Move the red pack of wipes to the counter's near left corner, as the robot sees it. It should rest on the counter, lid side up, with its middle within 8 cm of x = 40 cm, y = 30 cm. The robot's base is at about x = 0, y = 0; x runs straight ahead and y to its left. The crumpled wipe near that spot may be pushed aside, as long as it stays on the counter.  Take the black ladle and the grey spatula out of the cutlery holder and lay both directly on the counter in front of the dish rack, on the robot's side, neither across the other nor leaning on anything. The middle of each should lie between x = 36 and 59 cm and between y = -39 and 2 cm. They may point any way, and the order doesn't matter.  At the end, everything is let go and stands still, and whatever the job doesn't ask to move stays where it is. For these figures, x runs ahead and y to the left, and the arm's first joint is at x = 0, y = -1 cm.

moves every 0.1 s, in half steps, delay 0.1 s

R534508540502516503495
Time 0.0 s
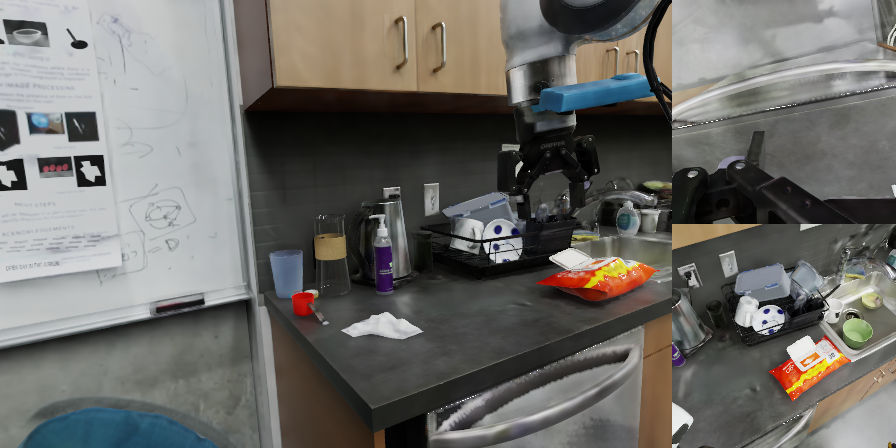C508 R582524388511599501403511480089e660447303

R568516579503534505495
R599524616504548507500
R619528635507556508500
R621530638508558507500
R619532635508560507500
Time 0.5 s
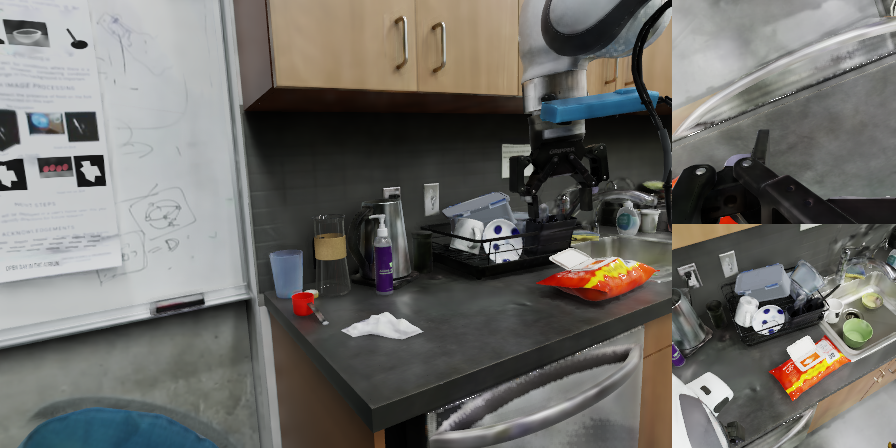C508 R595526403507600500400507501083e656446304

R616532634507560505500
R615532632507560505500
R616532634505560504500
R615530637505560504500
R613526641503560505500
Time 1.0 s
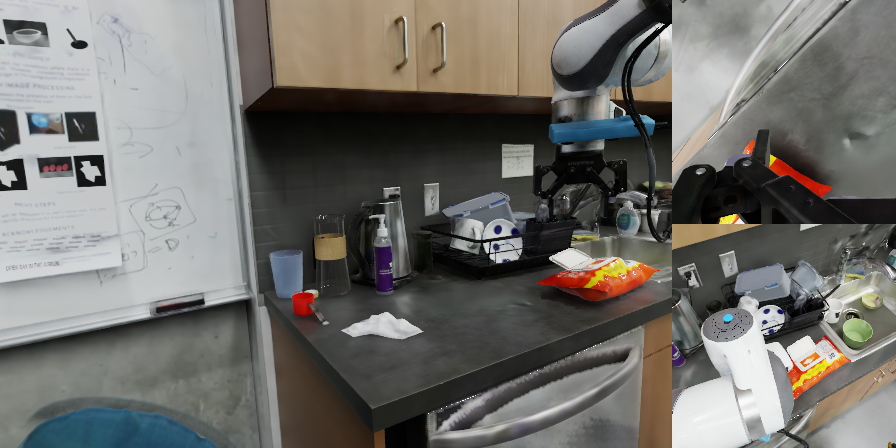C508 R616532427501600503407500537083e648441312

R612524643503560505500
R614524647503560505500
R615526649503560505500
R615528649503560505500
R615528649503560505500
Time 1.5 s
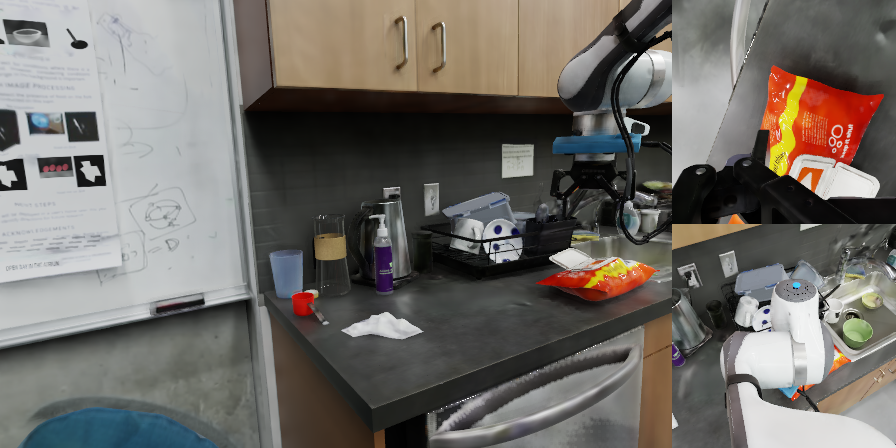C508 R637537451497600507427493568083e644436332

R607532644502556503500
R601534636502552503500
R572546602499538503500
R544558569499526503500
R519544542500514500500
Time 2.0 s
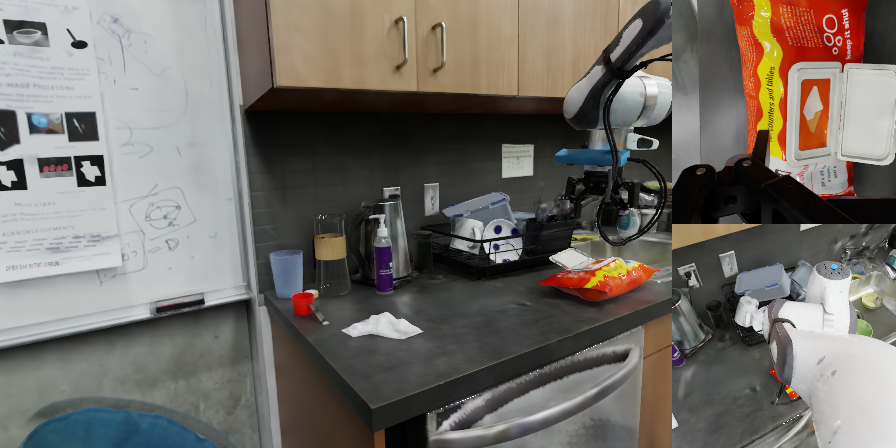C508 R656544472496599509451490586083e646436354

R506524522500510500500
R501504513501506502500
R500492509
R500490509
R500492507
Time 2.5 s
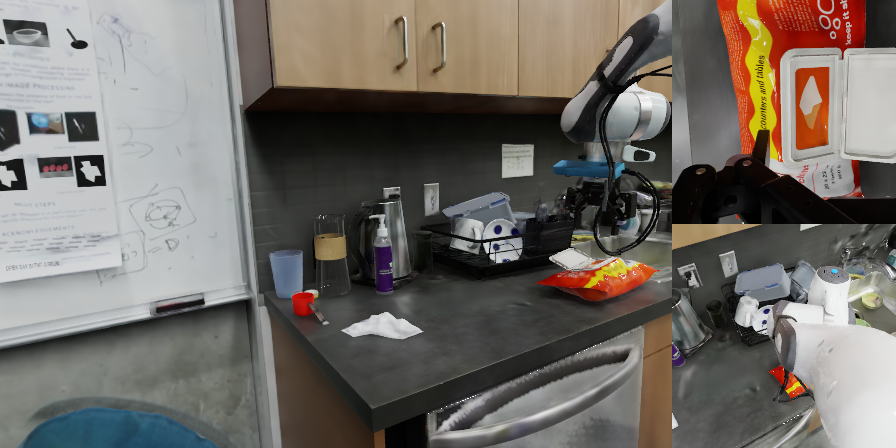C508 R657549476496600509454490588083e647437360

R500494504
R499496503
hold
hold
hold
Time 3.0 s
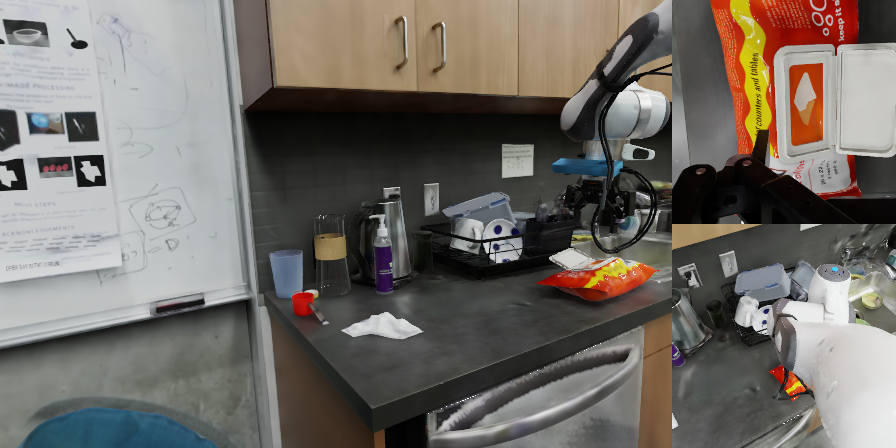C508 R657548477496599510455490589083e647437361

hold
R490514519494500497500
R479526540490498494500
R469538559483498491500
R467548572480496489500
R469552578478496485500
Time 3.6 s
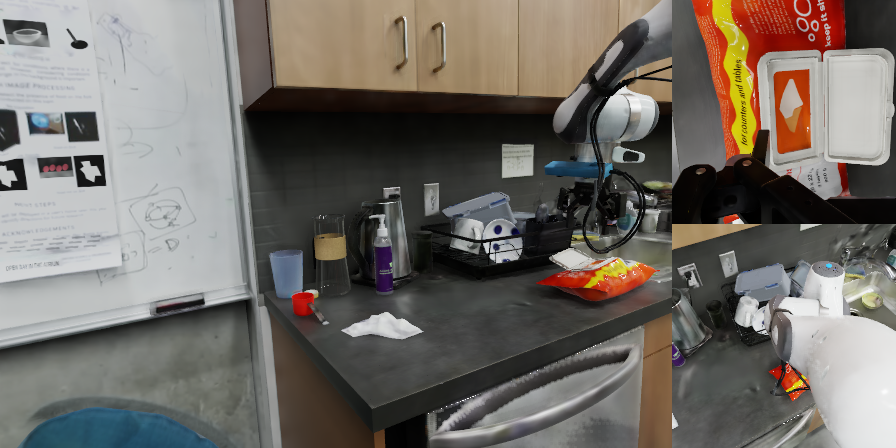C508 R654550481496600506456492589083e647439366

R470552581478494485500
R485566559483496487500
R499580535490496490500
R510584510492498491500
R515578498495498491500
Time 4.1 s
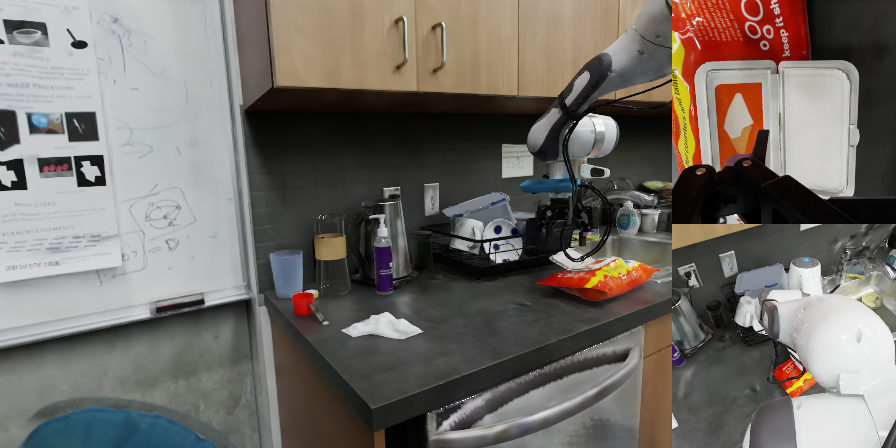C508 R649561490499600496454503589083e647446383

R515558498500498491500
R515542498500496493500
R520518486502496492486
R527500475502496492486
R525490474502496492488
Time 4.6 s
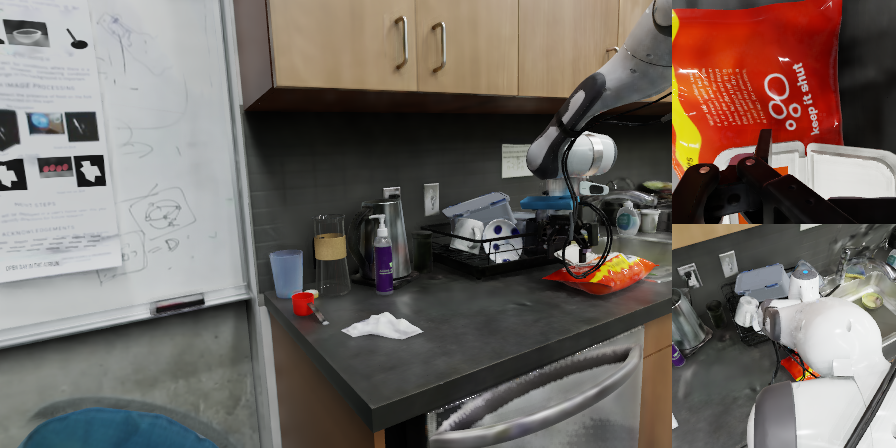C508 R650571490499600494455505589076e647449388

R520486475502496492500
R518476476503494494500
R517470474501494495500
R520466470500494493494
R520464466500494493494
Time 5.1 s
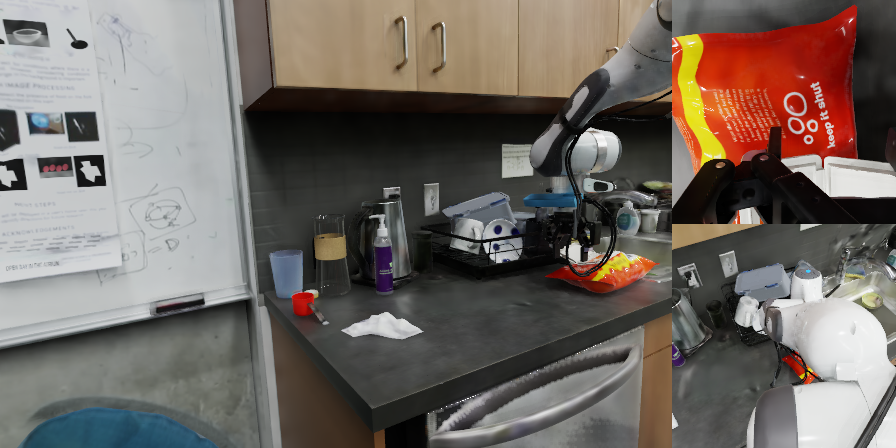C508 R651568489500600495456504590068e648448386

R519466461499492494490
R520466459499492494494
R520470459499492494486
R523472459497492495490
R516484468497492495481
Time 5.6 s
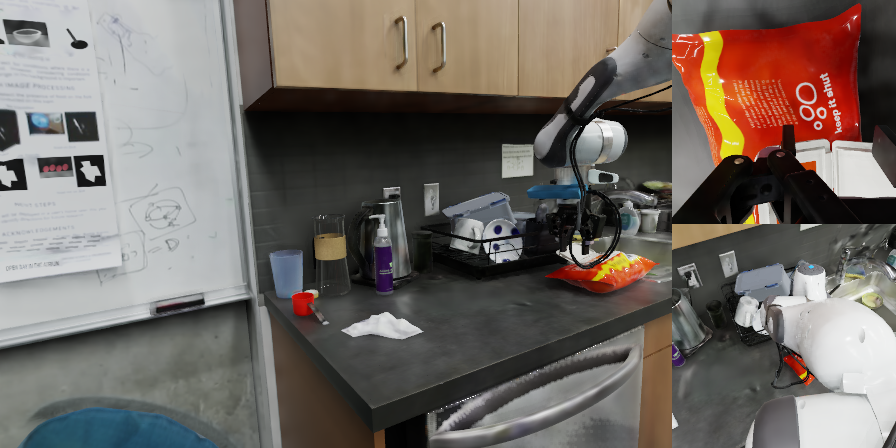C508 R653563487500600496457503590051e648446382

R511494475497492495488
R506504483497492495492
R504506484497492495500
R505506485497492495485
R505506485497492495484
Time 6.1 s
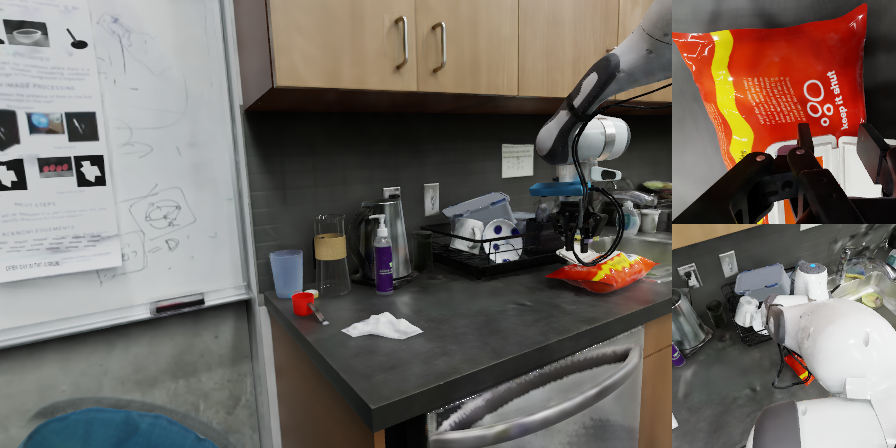C508 R653562486500600496457503590035e648445380

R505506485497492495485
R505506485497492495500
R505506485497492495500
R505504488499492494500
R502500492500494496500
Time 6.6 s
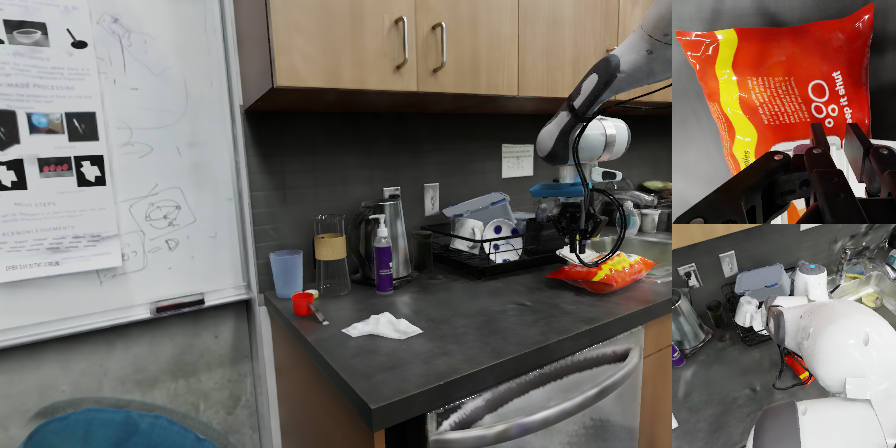C508 R654562485501600495455505589019e648445380

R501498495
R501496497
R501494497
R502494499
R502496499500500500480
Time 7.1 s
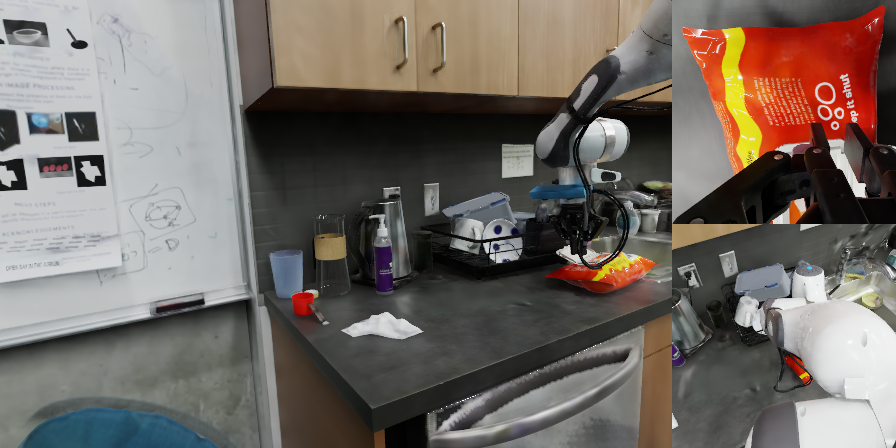C508 R654563485503600495453506588020e647445380

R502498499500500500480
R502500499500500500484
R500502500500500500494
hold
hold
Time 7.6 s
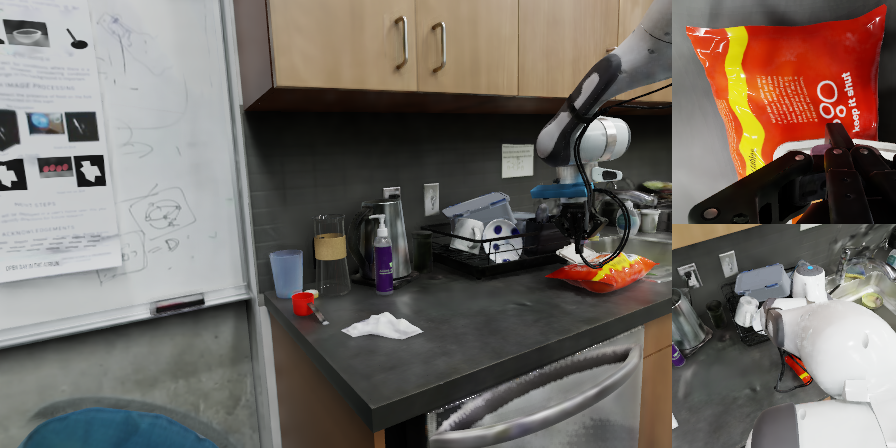C508 R654562484503600495453506588000e647444380

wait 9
R516498500503500501540
R534496499504498502540
R548494496505498504540
R555492492506498506540
R554490490506498506540
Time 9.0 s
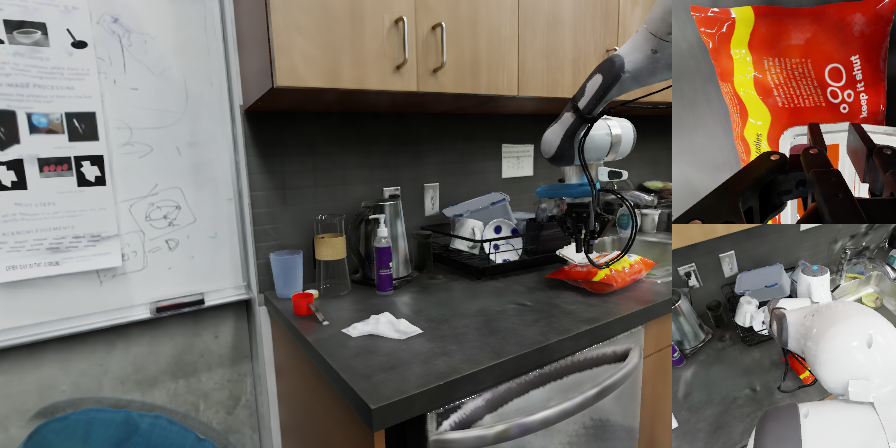C508 R659562485503600496452505588028e648444379

R550490490507498508540
R555508496507498508540
R563526501505500509531
R548528503502500508522
R528540505501502506512
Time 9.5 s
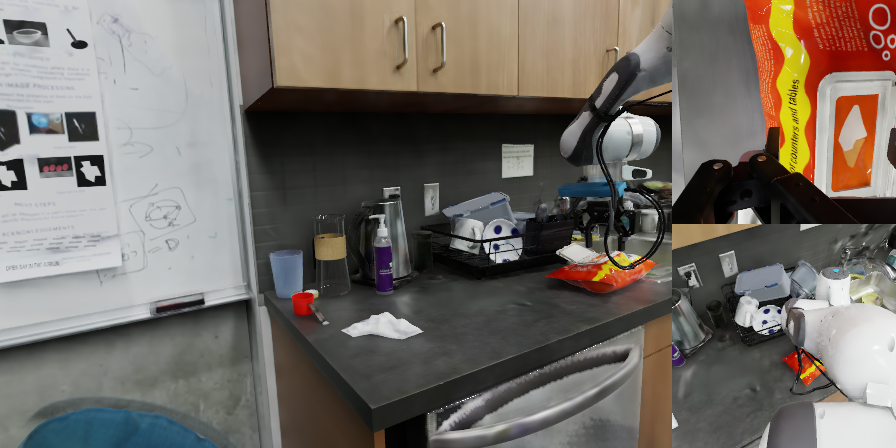C508 R671562484503600499450502587076e651444378

R507550508501502506500
R493558508501502506500
R491564508501502506500
R491554508501502506500
R491542508501502506500
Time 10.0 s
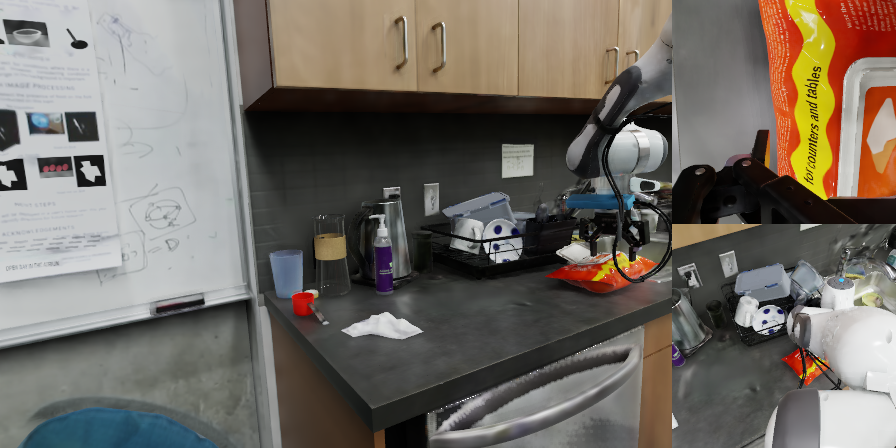C508 R674570483503600500450502587084e652446382

R494528501500502507500
R497528490500502507500
R503526477500502507500
R509526463500502507500
R514524448497504506500
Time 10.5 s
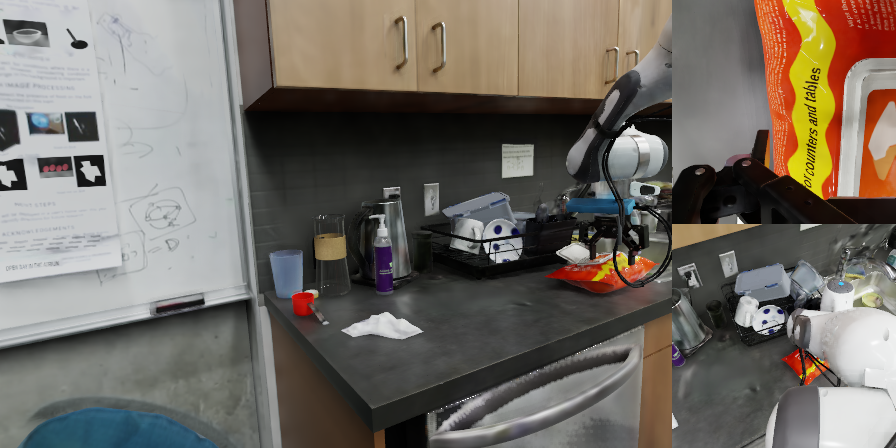C508 R675572484503600501450500586084e652446382

R521524435497504506500
R525524423494504506500
R528524415494504506500
R528524412492504507500
R526526412492504507500
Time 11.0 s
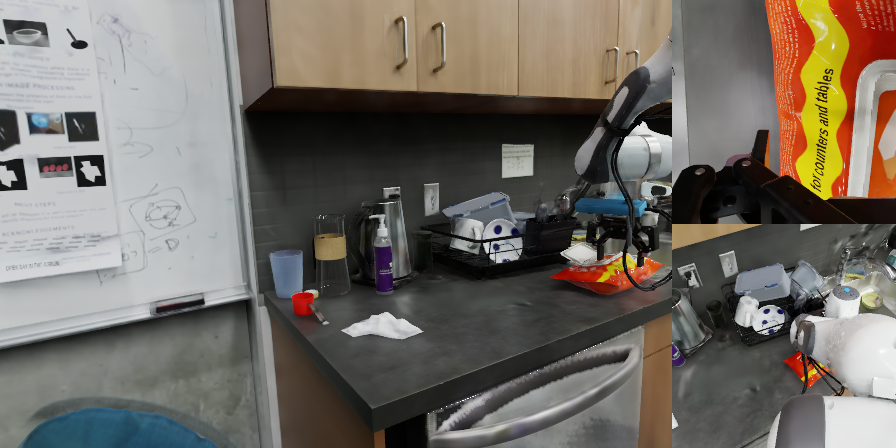C508 R677572479503600504450498586084e652444379

R522526421492504507500
R518524430491504505500
R505504453491504505500
R499484473491502505500
R487456498491502505500
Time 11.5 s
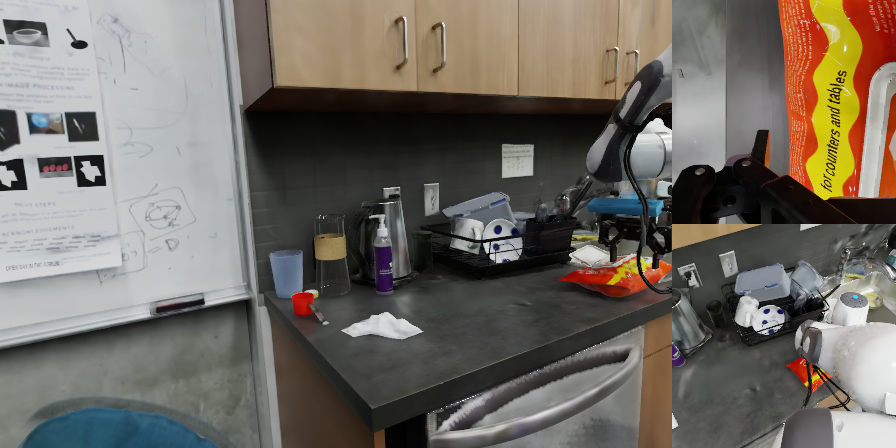C508 R680571473502600503450499587084e652442374

R480430521493502504500
R468424553492502502500
R458430572493502500500
R454448577491504500500
R467474558492506498500
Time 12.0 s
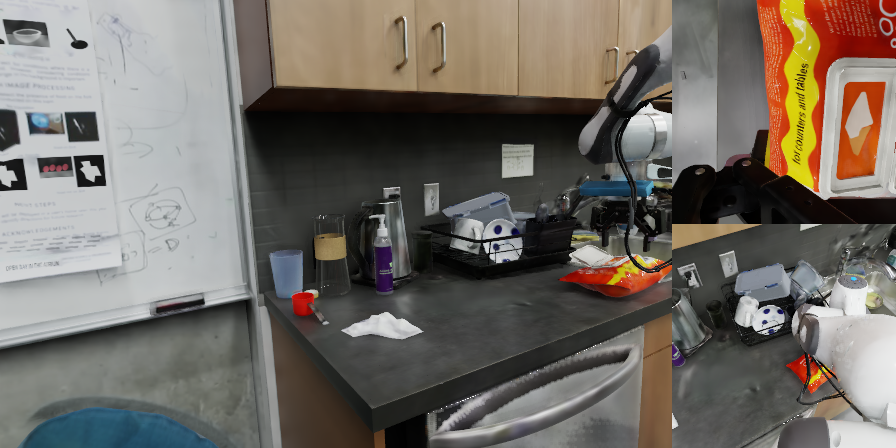C508 R676560477501600501449500586084e651441373

R476490555490506499500
R482500549489506497500
R485500550489506497500
R484498548491506496500
R485498543492506498500
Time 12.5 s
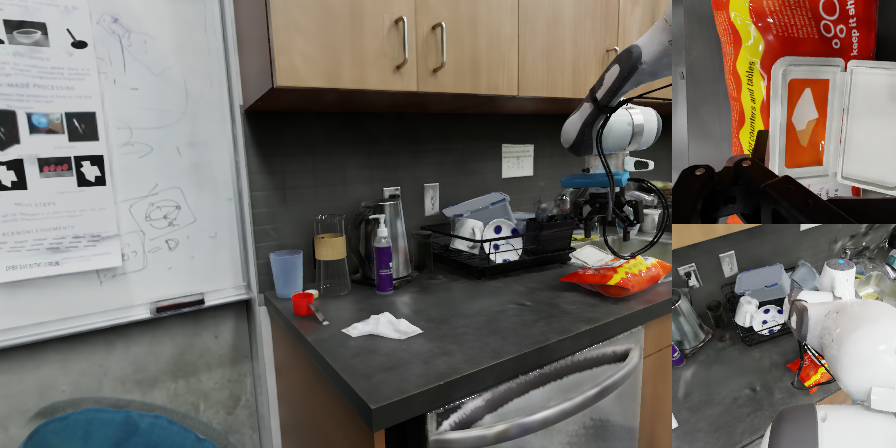C508 R671557485502600498449503586084e651444378

R486498536494506497500
R488498532494506497500
R489498529494506497500
R488498528493506500500
R490498527493506500500
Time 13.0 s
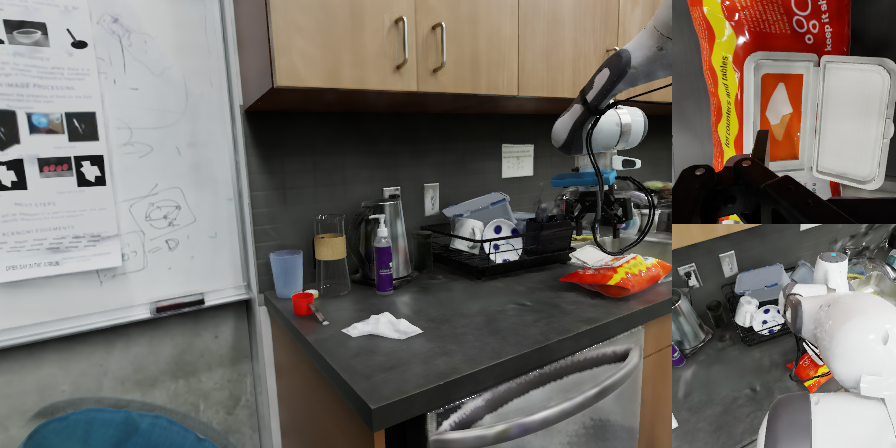C508 R669556490503600497449504586084e650445381

R491500521493506500500
R494502517495506499500
R495504512495506499500
R496504509495506499500
R498502508495506499500
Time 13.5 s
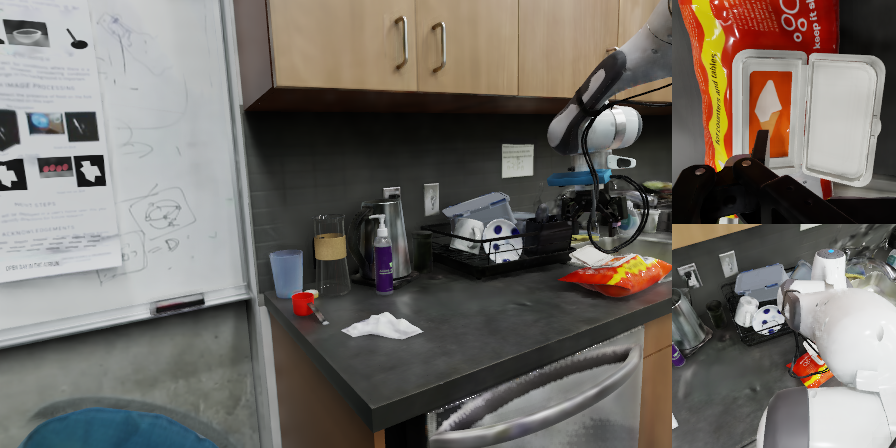C508 R668556492503600496449505586084e650447383

R498502508495506499500
R496502509
R498502508
R500502504
hold
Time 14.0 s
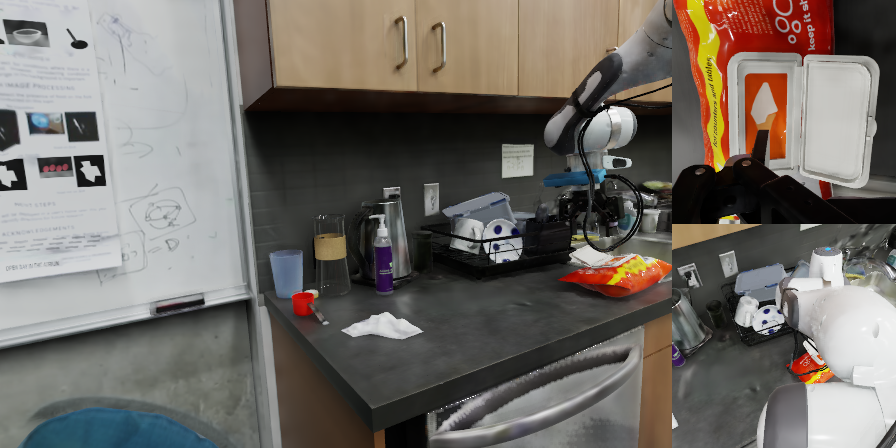C508 R667556493504600494451507587084e650448385

hold
R502498496
R502498496
R501498497
hold
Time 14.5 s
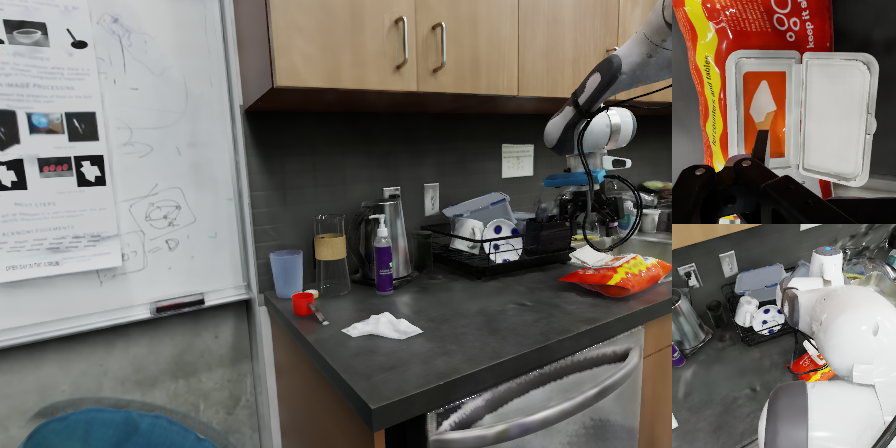C508 R668556493504600493452508587084e650448386

R498498497
R498498497
hold
R501498497
R501498497
R501498497
R500498496
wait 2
R500500496
R500502496
R500502496
R500502496
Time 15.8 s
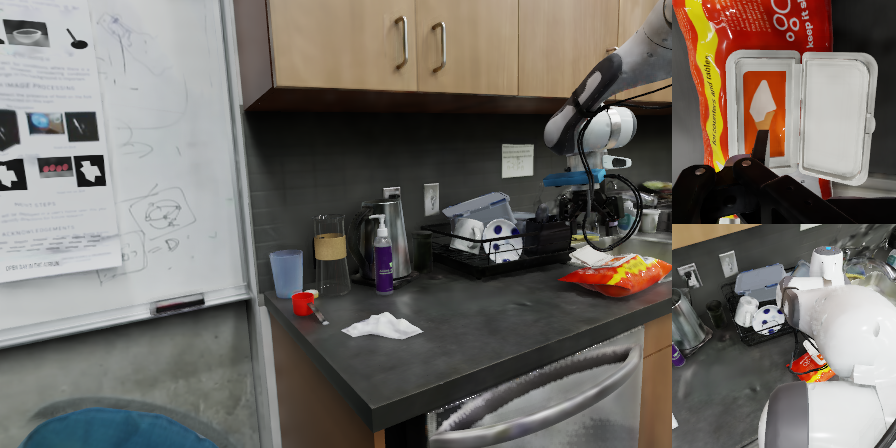C508 R667556493504600494452508587084e650448386

hold
hold
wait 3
R495510524504502502500
R491520544507504505500
R493548541507504505500
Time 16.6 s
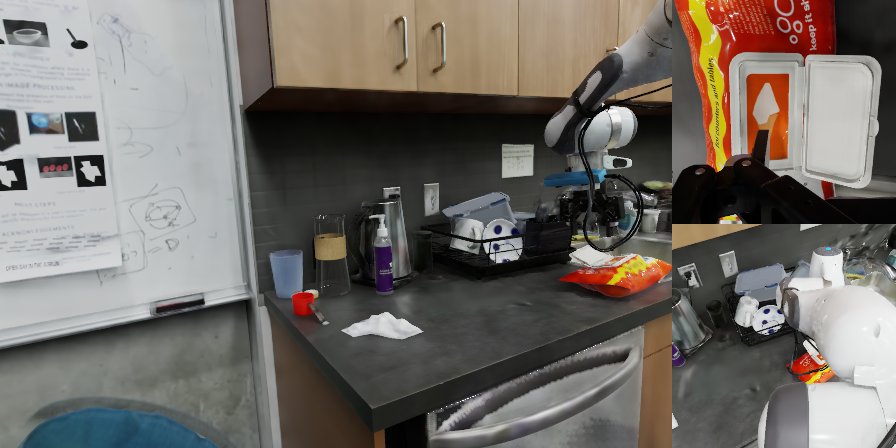C508 R667556493504600494451507587084e650448386

R494574533507504505500
R496588521505504504500
R498592513503504505500
R498574508503504505500
R499554510503504505500
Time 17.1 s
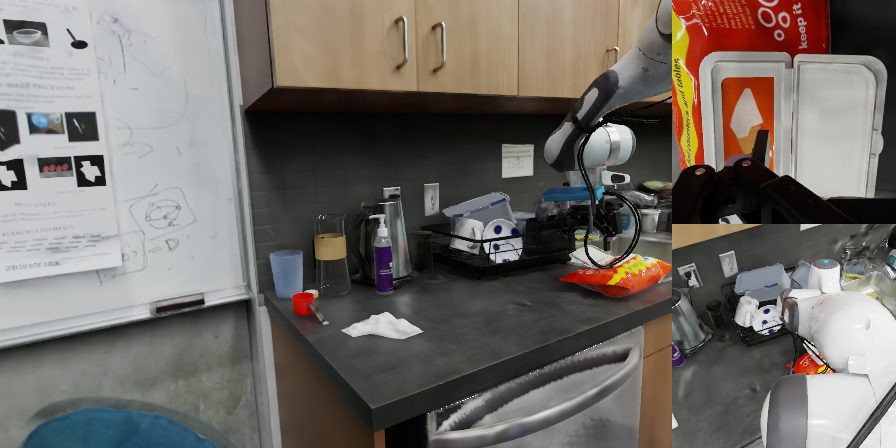C508 R668567495504600496451506587084e651450389

R504526500503504505486
R509504492503504505486
R508494493503504505489
R503490494503504505500
R504486491503504505500
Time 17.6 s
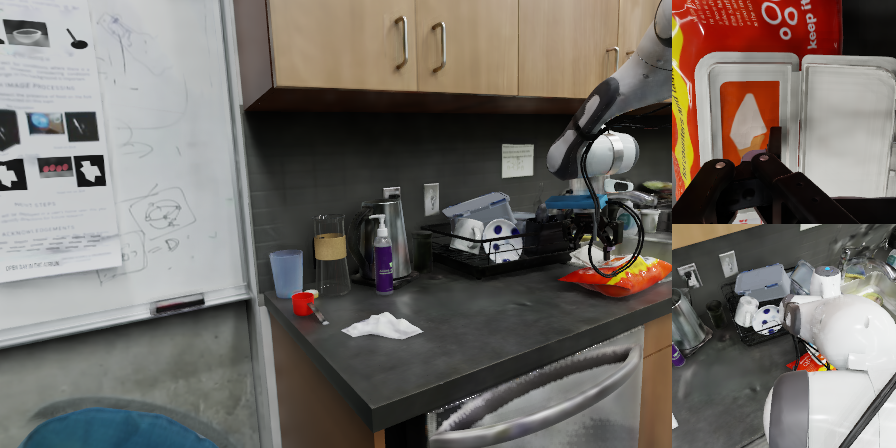C508 R669570494504600496452505587069e651451390

R505480488
R505474485500502504494
R506470483500502504494
R507470480500502504489
R508472477499502505493
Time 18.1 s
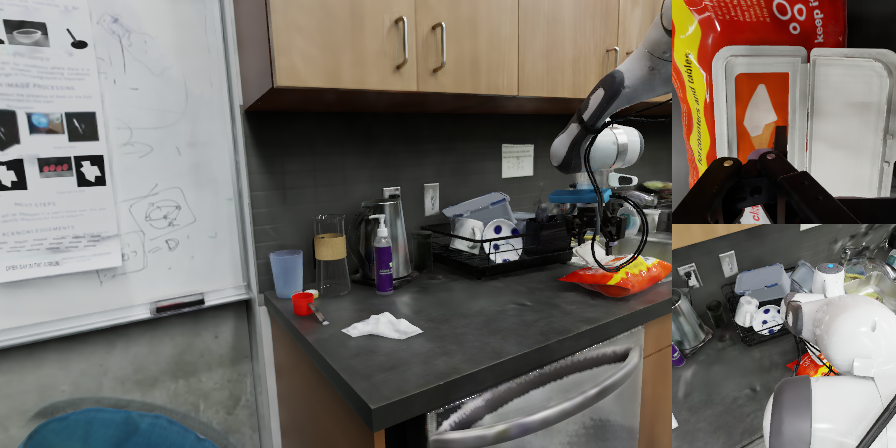C508 R670566493504600497452504588063e651449387

R506474478499502505485
R506476478499502505490
R500488488499502505482
R494500497499502505489
R490510503499502505492
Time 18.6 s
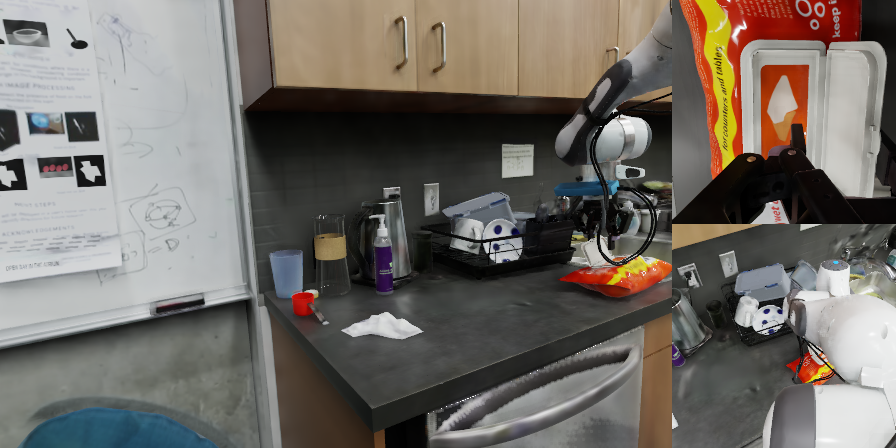C508 R672562490504600498452504588039e651447384

R489512504
R490510506499502505484
R490510506499502505484
R491508508499502505487
R491508508
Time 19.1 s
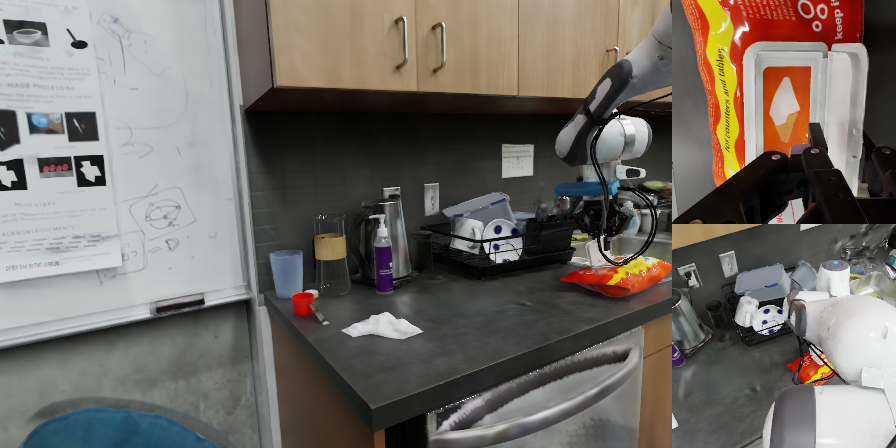C508 R672562490504600497452504588020e651447384

R491508508
R491508508
R493506508
R496502509
R499498510
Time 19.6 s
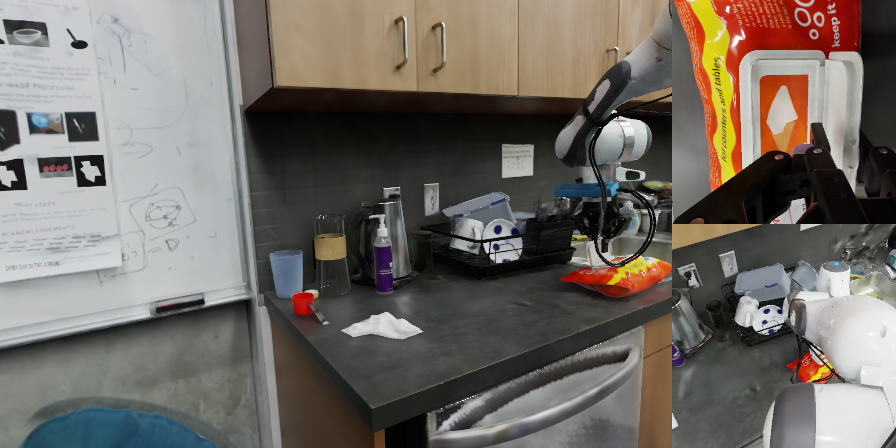C508 R671563490502600497453504588019e652447384

R501498506
R502498503
R503500501500500500480
R502500499500500500480
R500500500500500500484
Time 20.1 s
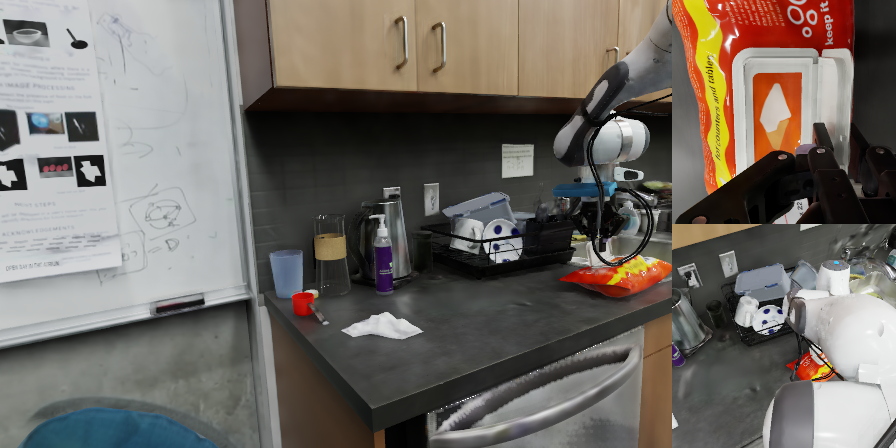C508 R671563491502600497453504588011e651448385

R500500500502500499495
hold
hold
hold
hold
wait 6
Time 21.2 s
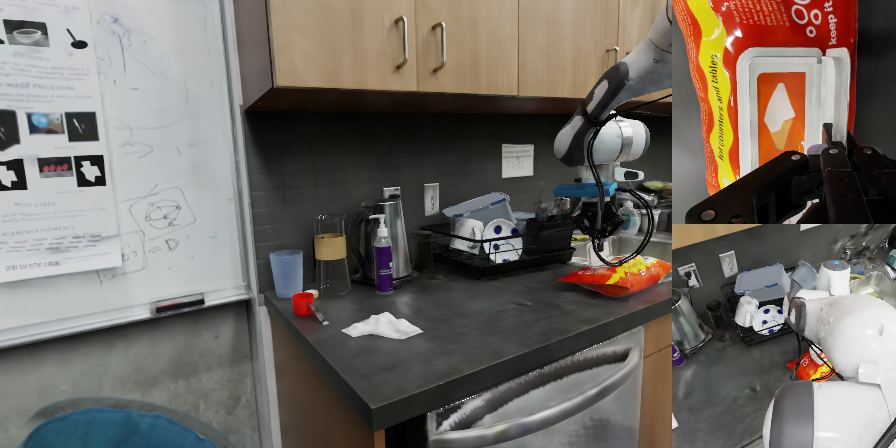C508 R671563491502600497453504588004e651448385

hold
hold
hold
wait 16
R498474480
R495450464501502502496
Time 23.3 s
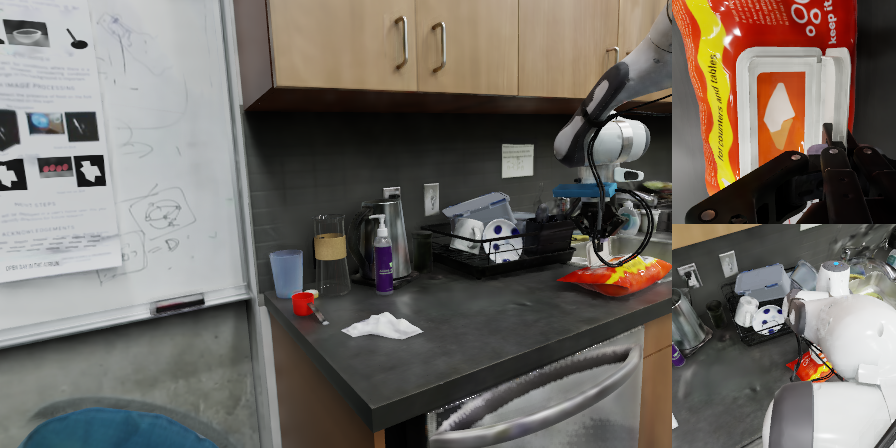C508 R671563491502600498453503588004e651447384

R484424444505502504496
R472402431506502506496
R444390419509502508496
R421384414513502511496
R402400420516504512496
